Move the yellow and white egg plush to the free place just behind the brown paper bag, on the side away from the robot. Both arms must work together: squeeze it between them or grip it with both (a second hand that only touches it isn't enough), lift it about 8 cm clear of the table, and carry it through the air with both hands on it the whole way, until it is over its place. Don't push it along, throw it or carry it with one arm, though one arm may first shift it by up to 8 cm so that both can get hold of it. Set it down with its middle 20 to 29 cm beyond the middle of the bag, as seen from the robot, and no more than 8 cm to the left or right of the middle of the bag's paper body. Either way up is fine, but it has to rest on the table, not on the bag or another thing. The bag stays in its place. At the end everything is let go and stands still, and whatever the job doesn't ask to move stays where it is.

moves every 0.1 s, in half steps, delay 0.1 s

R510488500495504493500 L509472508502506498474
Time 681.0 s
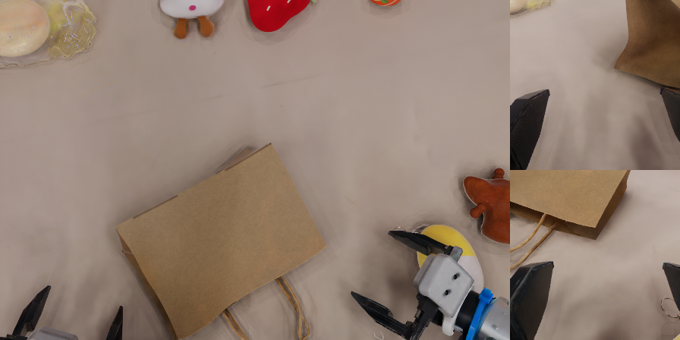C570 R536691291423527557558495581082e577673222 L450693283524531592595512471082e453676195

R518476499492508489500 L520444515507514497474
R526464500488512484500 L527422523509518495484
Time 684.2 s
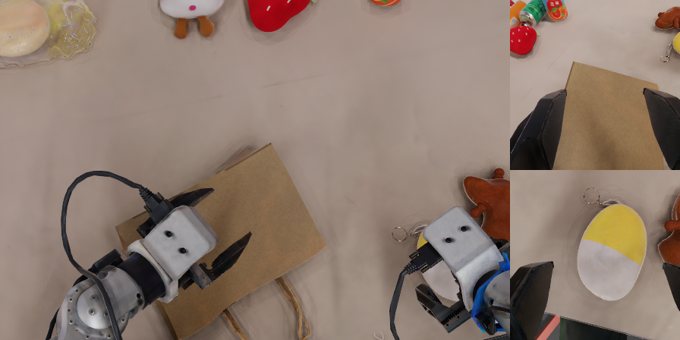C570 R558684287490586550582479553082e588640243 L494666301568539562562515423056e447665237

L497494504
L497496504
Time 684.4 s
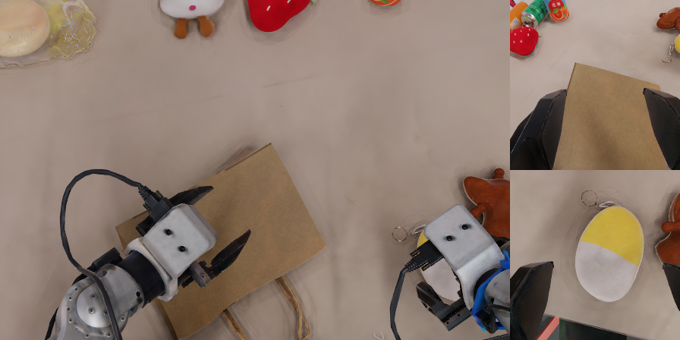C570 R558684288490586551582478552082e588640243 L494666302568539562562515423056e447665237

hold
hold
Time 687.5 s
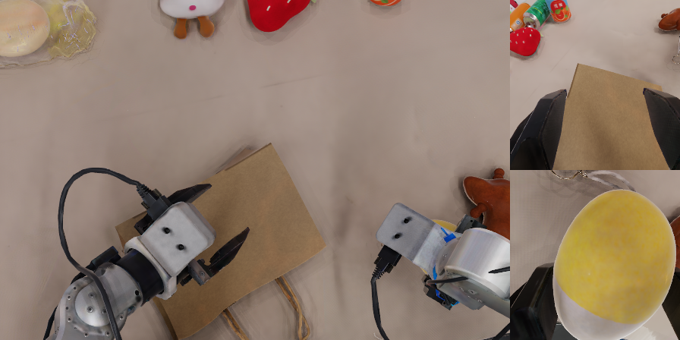C570 R560690293513590541548458577064e577633258 L493665302568539563562515423056e447665237

R493502507516458486490
R492496511518458487490
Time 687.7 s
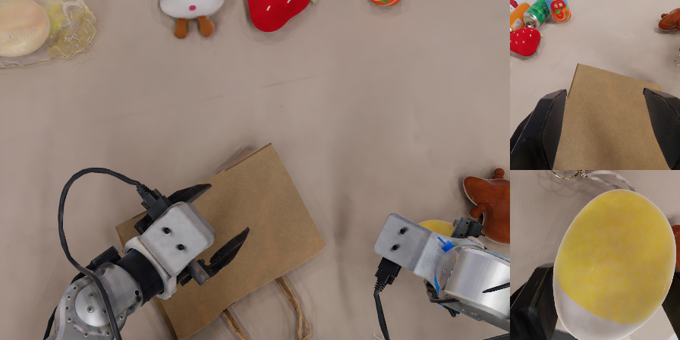C570 R559690294511588546537453580064e578631257 L493665302568539563562515423056e447665237

R492494513518458487490
R491496515518460489490 L528508501499512508500
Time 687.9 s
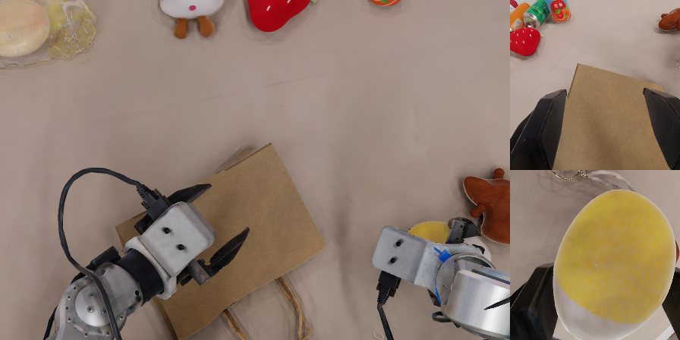C570 R559689294508585551525448582064e579630256 L493665302568539563562515423056e447665237

R490496514518458489490 L554516503500524514500
R490498514518460489490 L575530502499530520500
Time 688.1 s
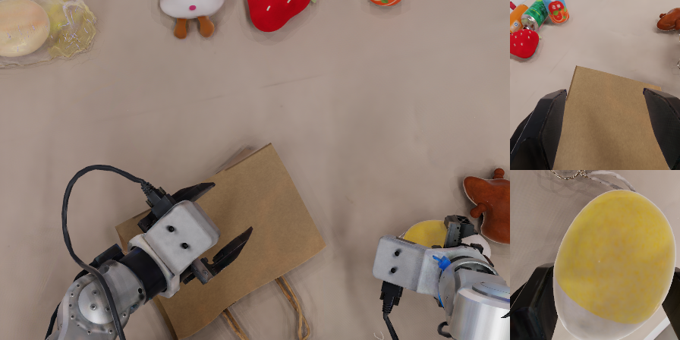C570 R559689296504583556514444582064e580630255 L496665302569540560559517421056e447664239

R490496513518460489490 L577542499498532522500
R490498509513470492490 L555534497499522516500
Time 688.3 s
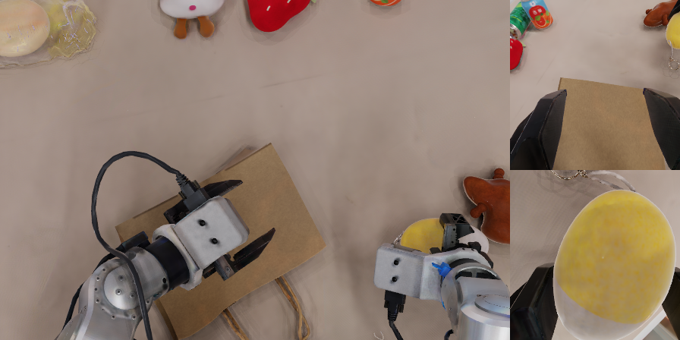C570 R558688297500580560503440580064e581629253 L503667303572544554550520416056e449662242

R492498509511472492490 L553536497500520514500
R490500509511470492490 L560536496500520514500
